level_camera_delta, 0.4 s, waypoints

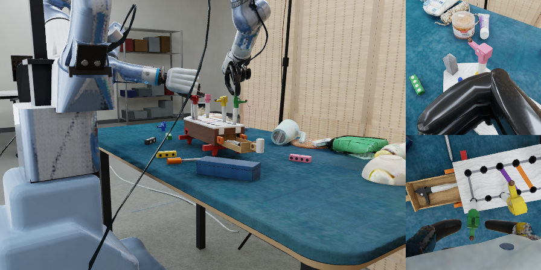R 103 72 1117, -6 100 0, -25 -1 97, 30, tips -7 95 117, -23 117 144, -25 79 89, -39 79 74, -58 82 68. L -26 88 1239, 32 64 69, 91 -2 -41, 24, tips 3 96 120, 24 116 143, 24 77 86, 39 75 74, 56 75 66. Camera 266, 0 18 98, 100 0 0

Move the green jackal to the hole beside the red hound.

R502522500501501501505t500500500i500500500 L500466498500500499506t500500499i500499500m500500500
